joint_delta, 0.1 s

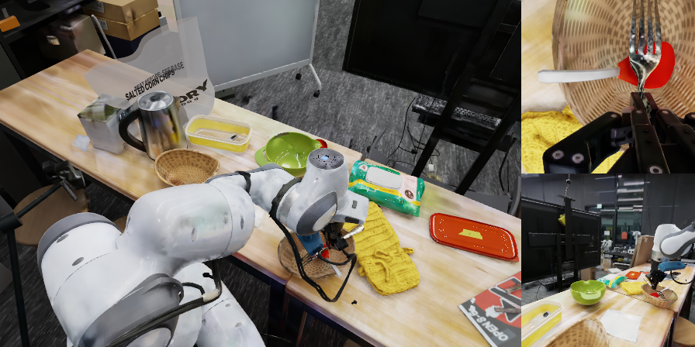R joints -3 -37 4 -161 -3 133 19, 369 -11 65, 15 -9 -99, 30 95 -4, 7. Camera -95 -254 860, 45 52 -73, 75 -66 0

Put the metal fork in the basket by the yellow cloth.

R511520498490518537506493
